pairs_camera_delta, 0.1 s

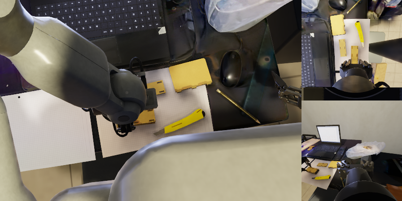R 318 -78 905, -32 -64 70, 93 -36 9, 89. L -63 47 1039, 0 17 99, 17 97 -17, 35. Camera 1071, 0 -17 -99

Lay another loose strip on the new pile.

L: position x=+0 y=+0 z=+0 grip=-8
